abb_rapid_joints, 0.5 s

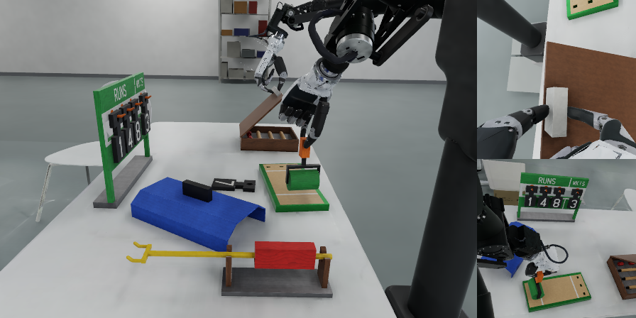R joints 75 -50 4 53 -70 53 12, 427 -311 178, -43 40 -81, 90 16 -40, 14, tips -1 109 196, -2 157 203, -11 117 143, -31 122 144, -48 130 145. L joints -118 20 58 -98 88 21 -7, 362 104 141, -2 9 -100, 22 -97 -9, 18, tips 26 107 197, 28 157 205, 31 119 145, 49 121 142, 66 128 140. Camera 427 808 370, 10 -93 -36, -99 -11 1
T_ROB_R: MoveAbsJ [75.2,-50.0,4.1,52.6,-70.4,53.5,12.4], vmax, fine, tool0;
T_ROB_R: g_MoveTo 13.9;
T_ROB_R: Set_thumb [-0.6,108.9,195.7];
T_ROB_R: Set_index [-1.7,157.0,203.3];
T_ROB_R: Set_middle [-11.0,117.1,143.3];
T_ROB_R: Set_ring [-30.5,122.0,144.4];
T_ROB_R: Set_little [-47.9,129.6,144.6];
T_ROB_L: MoveAbsJ [-118.0,19.7,57.9,-98.1,88.4,21.5,-6.9], vmax, fine, tool0;
T_ROB_L: g_MoveTo 17.5;
T_ROB_L: Set_thumb [26.3,107.0,196.8];
T_ROB_L: Set_index [28.0,156.7,205.1];
T_ROB_L: Set_middle [31.2,118.9,145.5];
T_ROB_L: Set_ring [49.5,121.0,142.0];
T_ROB_L: Set_little [66.2,128.2,139.7];

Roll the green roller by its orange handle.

T_ROB_R: g_MoveTo 6.7;
T_ROB_R: Set_thumb [-0.6,108.5,195.8];
T_ROB_R: Set_index [-1.7,157.1,203.3];
T_ROB_R: Set_ring [-30.5,122.0,144.3];
T_ROB_L: MoveAbsJ [-113.7,18.2,56.2,-95.0,90.7,21.4,-6.2], vmax, fine, tool0;
T_ROB_L: g_MoveTo 0.0;
T_ROB_L: Set_index [28.0,156.4,205.0];
